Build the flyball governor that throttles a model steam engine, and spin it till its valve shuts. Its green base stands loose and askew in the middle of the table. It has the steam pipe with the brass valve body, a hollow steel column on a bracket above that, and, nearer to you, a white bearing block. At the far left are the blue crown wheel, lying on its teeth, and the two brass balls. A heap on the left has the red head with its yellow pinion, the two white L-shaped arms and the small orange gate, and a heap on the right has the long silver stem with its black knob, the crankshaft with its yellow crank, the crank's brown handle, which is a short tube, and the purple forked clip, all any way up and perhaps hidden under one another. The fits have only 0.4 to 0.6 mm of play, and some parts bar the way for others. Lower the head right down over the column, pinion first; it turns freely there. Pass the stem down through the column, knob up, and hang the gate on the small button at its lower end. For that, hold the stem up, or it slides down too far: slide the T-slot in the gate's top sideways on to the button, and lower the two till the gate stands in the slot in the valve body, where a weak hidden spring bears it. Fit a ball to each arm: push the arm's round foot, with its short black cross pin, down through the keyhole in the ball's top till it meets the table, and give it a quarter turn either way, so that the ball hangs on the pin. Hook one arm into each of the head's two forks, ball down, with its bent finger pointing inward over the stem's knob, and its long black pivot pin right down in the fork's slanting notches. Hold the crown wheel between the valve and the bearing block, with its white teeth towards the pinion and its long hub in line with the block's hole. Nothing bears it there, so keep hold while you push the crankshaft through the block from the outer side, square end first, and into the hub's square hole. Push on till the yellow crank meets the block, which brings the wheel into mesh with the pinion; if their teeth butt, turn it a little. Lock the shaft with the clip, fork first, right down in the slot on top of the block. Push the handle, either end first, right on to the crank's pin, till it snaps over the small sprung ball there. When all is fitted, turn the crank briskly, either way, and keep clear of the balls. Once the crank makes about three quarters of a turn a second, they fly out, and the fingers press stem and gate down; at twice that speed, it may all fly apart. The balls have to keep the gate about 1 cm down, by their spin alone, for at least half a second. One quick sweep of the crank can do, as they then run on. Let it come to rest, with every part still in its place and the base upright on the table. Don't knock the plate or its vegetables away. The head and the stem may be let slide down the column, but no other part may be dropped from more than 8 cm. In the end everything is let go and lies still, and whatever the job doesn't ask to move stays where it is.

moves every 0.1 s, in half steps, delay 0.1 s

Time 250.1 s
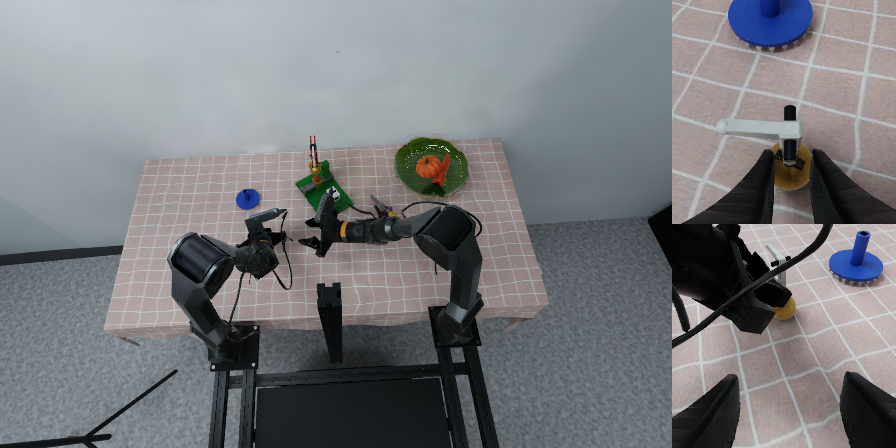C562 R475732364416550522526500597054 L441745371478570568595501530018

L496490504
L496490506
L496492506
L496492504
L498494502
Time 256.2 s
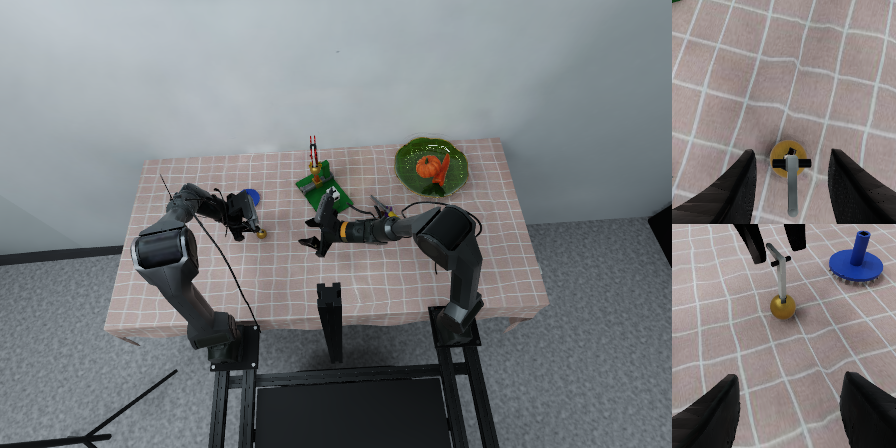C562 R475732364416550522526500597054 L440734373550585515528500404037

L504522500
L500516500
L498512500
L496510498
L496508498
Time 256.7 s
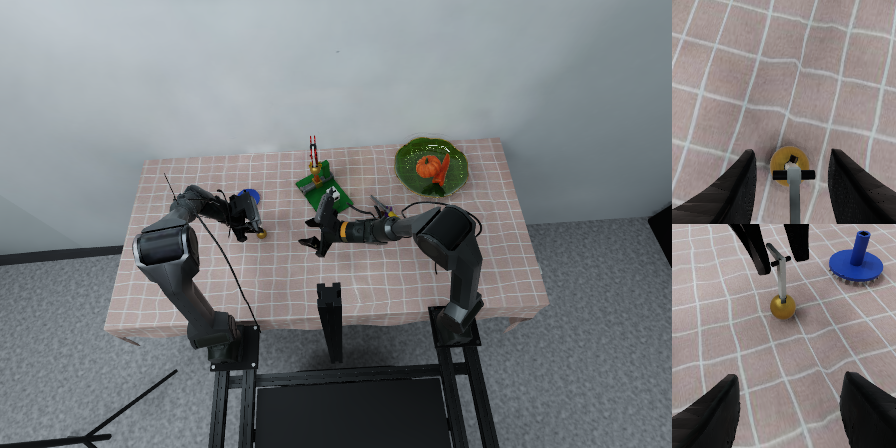C562 R475732364416550522526500597054 L441736373550585515528500404037

L496508498
L496508498
L496506498
L498504500
hold
hold
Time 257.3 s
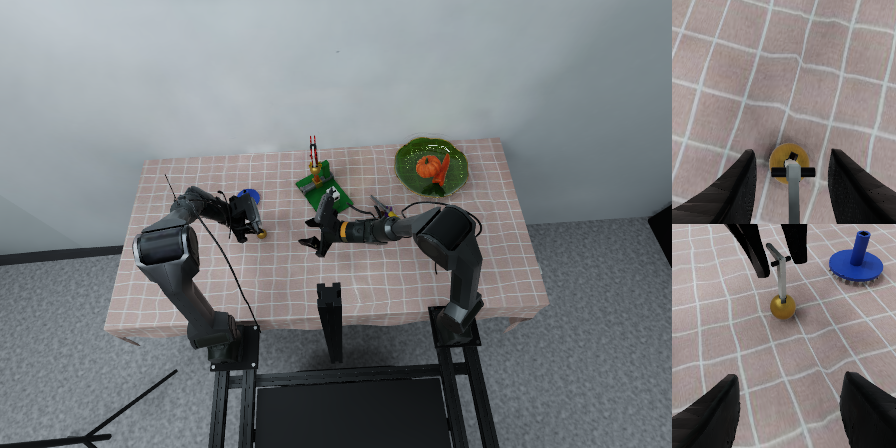C562 R475732364416550522526500597054 L441736373549586515529500404037

hold
hold
L500500500498500500463
L500500500498500500463
L500500500500502500477
L500500500500502500479
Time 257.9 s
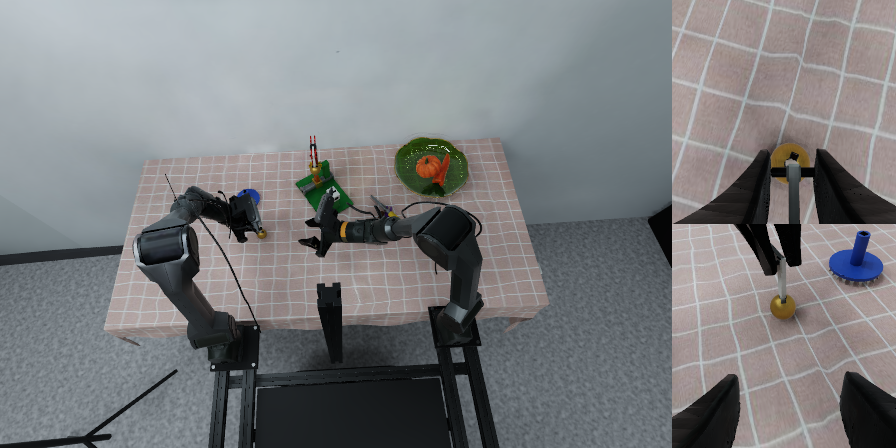C562 R475732364416550522526500597054 L441737373549586515529500404021

L500500500500502500479
L500500500500500500479
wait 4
L500500500498486502490
L502500500498470504490
L500500500498456502490
L498500500500448502490
L498500500500446500490
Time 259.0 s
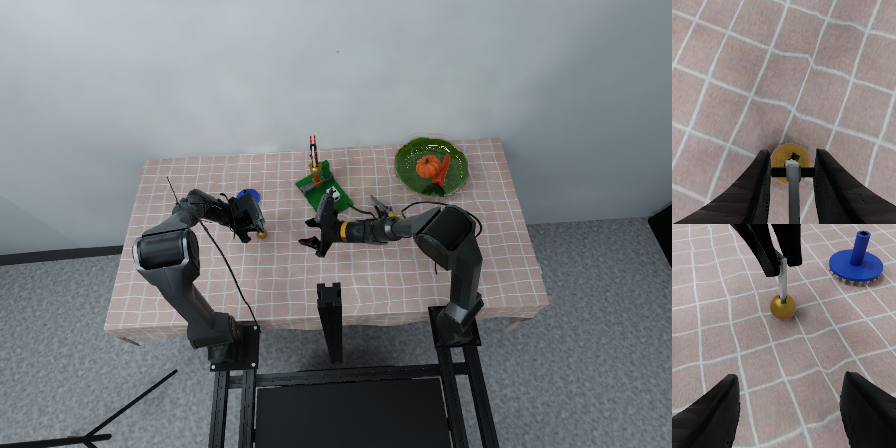C562 R475732364416550522526500597054 L441737373545586523545500411021

L498500500500446500490
L496500500500448500490
L496500500500448500490
L496500500500448498490
L496500500500446498490
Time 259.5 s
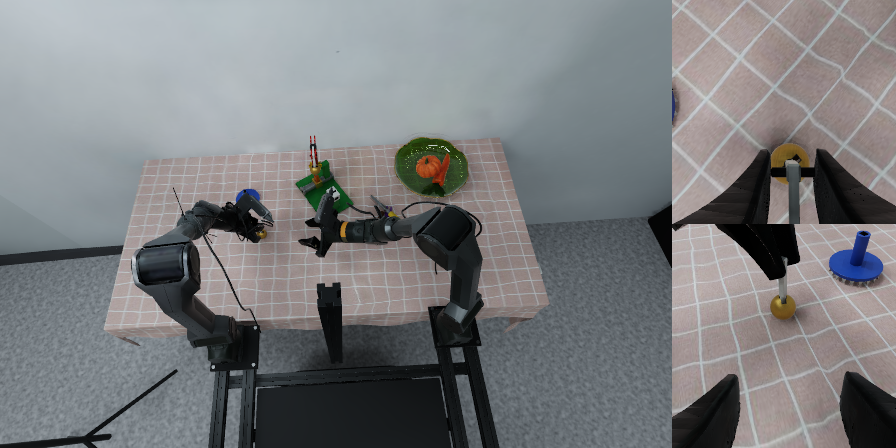C562 R475732364416550522526500597054 L441737373534587536572501431021

L494502500500446500490
L494502498500446500490
L494500498500448500490
L494500498500448500490
L494500498500456500490
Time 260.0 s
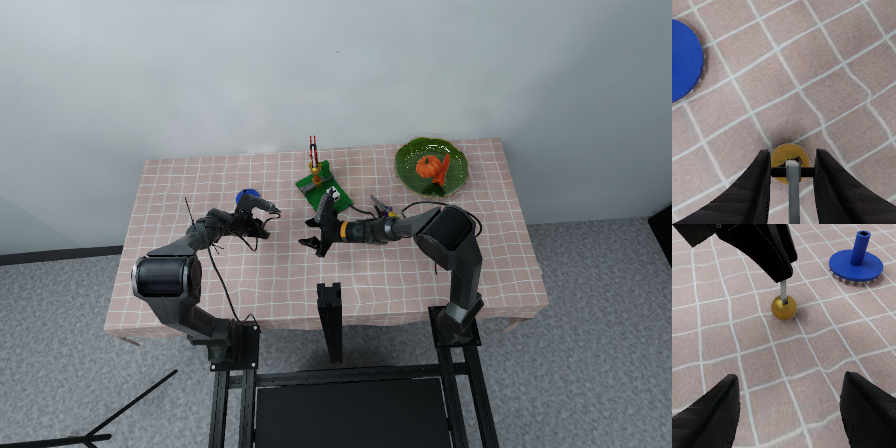C562 R475732364416550522526500597055 L441737374520587546591500459021

L494500498500464498490
L494500496502470498490
L494500496502472500490
L496492496502480500490
L496484496502490500490
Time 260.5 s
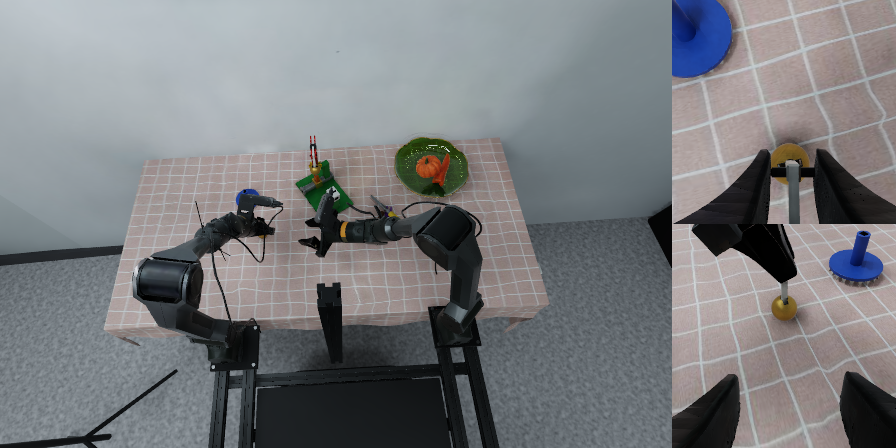C562 R475732364416550522526500597055 L441737374510587548598500479021

L494472496
L496460498
L496464500
L496472506
L497476512506496498490
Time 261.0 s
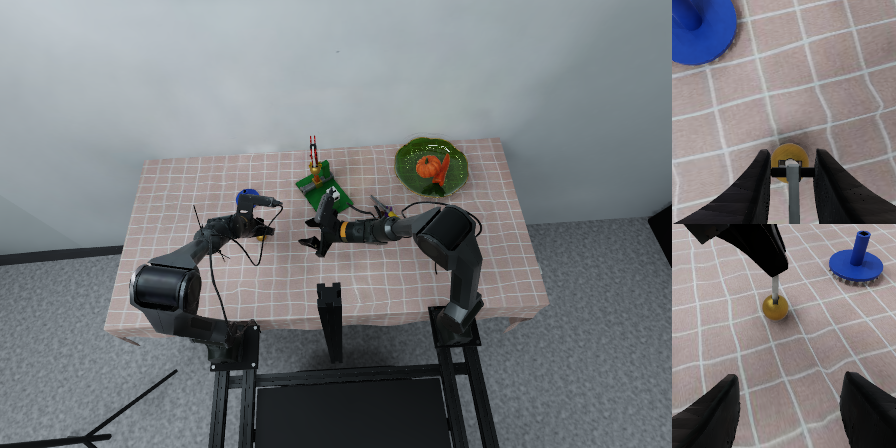C562 R475732364416550522526500597055 L441735371510589546598500479021

L497476514508496499490
L499476516508496499490
L497478514510498499490
L497480512508498499490
L499486508
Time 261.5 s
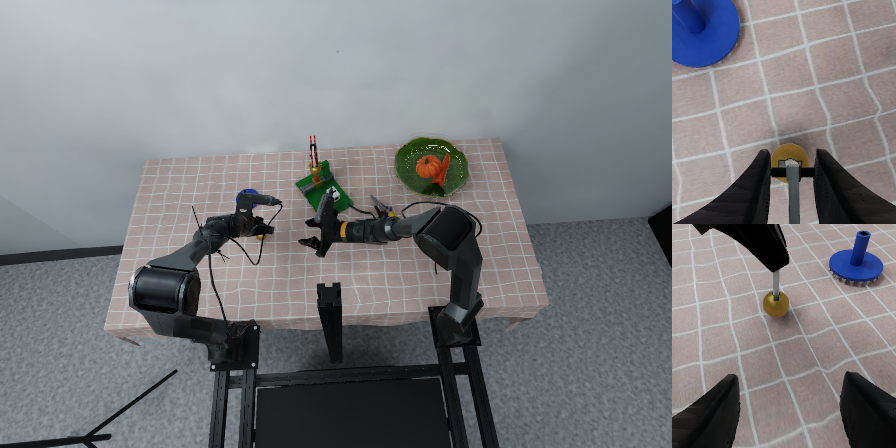C562 R475732364416550522526500597055 L441733372509588547598500480021

L499492508
L500496506
L498498504
hold
hold
hold
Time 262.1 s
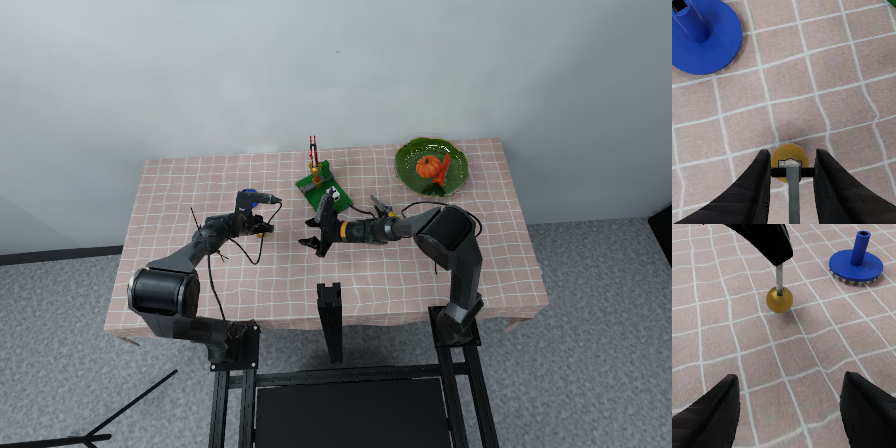C562 R475732364416550522526500597055 L441732373510587548598500480021

hold
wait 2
R504492520500504502500 L504472506
R509482539502510506500 L507442515
R511478545502512506500 L507436515
R514466557505514510500 L512444525
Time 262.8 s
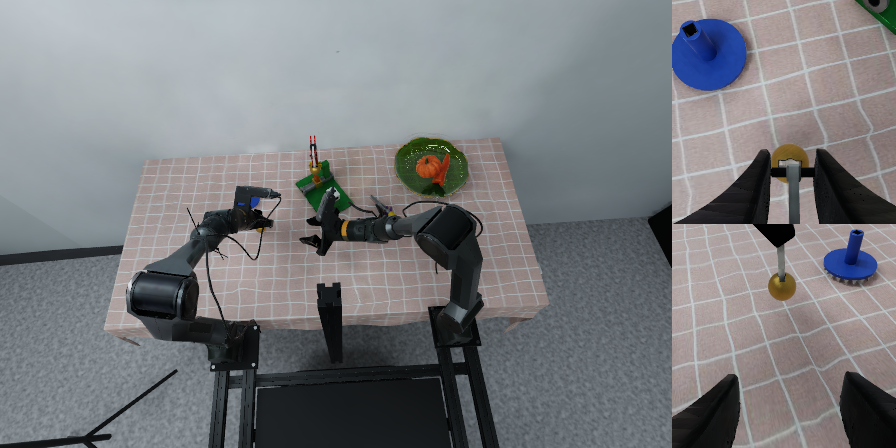C562 R476731367417550524529501596055 L441724376510586551598500481021

R517458569505516512500 L519454540498500502490
R512464557505514510500 L516472531
R515460561505514512500 L519482536
R519458564505514512500 L521486542494498502490
R526450576505518514500 L528484554
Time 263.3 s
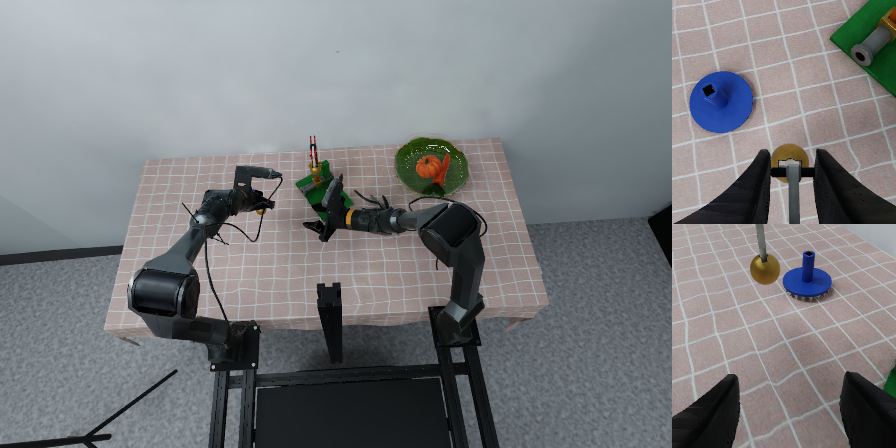C562 R480726378417544533537500593055 L444715386509584553598501482021

R530448579507518515500 L529482560498496502490
R534448577507518515500 L531484561
R536448575509518515500 L531484561498496502490
R539448573509518515500 L533486561500496502490
R541446571509516513500 L533486561500494502490
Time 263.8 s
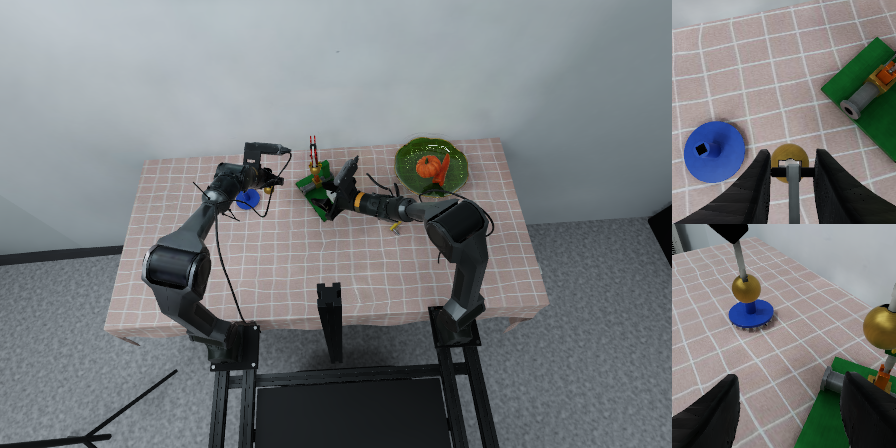C562 R487718393418536545549501587055 L450709400508583556599501484021

R543444569509516513500 L535486561500494504490
R545444568509518513500 L535486561500492504490
R547446566509516513500 L537488561502492502490
R549446564511516513500 L537488561504490502490
R550448560511516513500 L539488561504490502490
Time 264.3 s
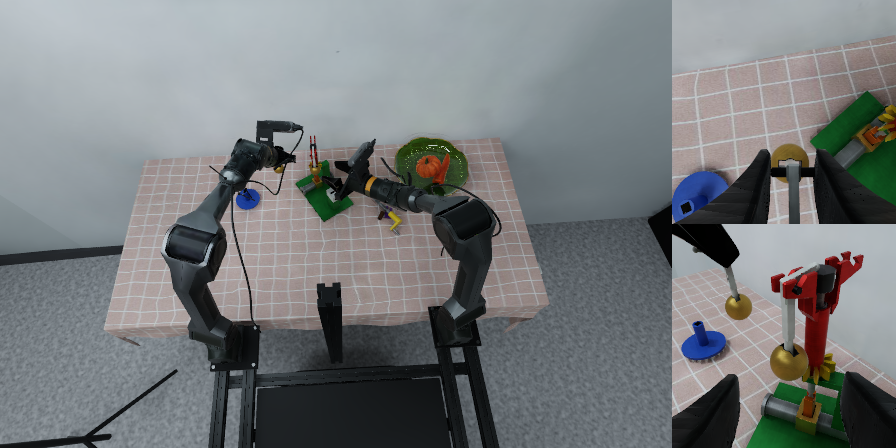C562 R496709406422528556559500581055 L457704415505580560599502489021

R548450554509514513500 L539488561504488502490
R533462537507510509500 L542490559506486500490
R518472523506506506500 L542490557508486501490
R505482510 L546490556508484501490
R501484508 L548490552510484501490
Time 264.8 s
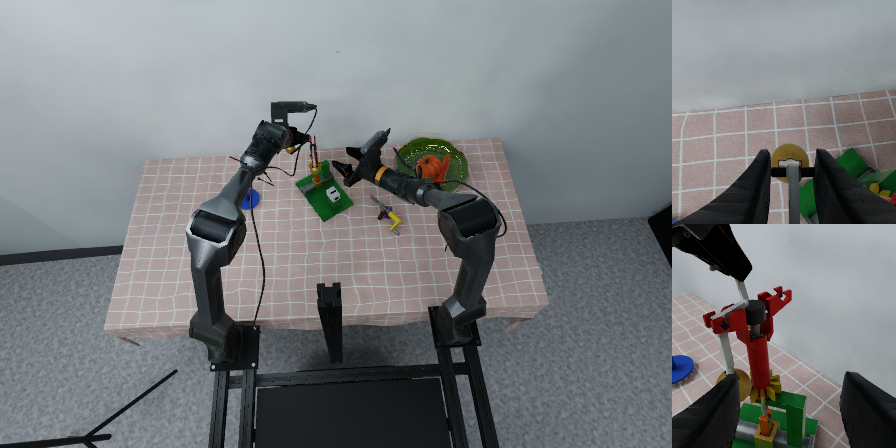C562 R502705411425523561563501577055 L466700429501575566600501497021

R503486508 L534496533506486500490
R503486508 L537502519504488500490
R503488508 L537504511504490500490
R502492506 L539504509504490500490
R502496502 L532504504502492500490
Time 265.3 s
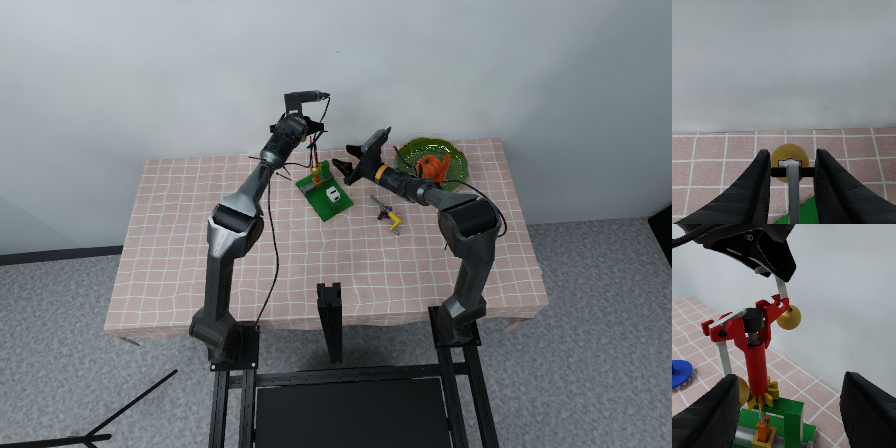C562 R502703412424521562563500577055 L474699435497572569600500504021

L526506496500494502490
L519508491
L517508489
L517508489
L517508489
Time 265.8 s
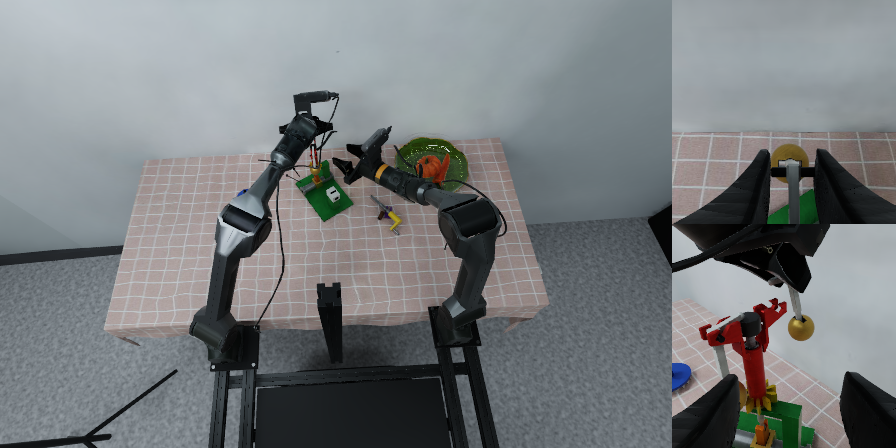C562 R502703413425521562564500577055 L479699435497571570600499506021

L517508491
L515508491
L511508493
L504506494
L500506496
